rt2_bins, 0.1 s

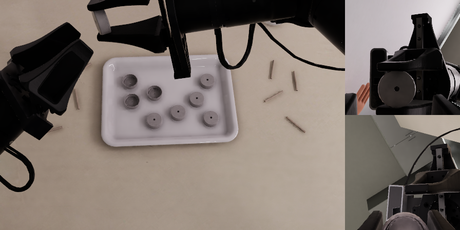R 278 73 352, -8 97 -22, -46 -23 -85, 28. L 250 110 341, 64 -68 36, -75 -44 50, 51. Camera 6 -1 696, 42 -1 -91, 4 -100 3

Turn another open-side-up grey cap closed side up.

0 128 128 128 128 128 128 200 128 128 128 128 128 128 122
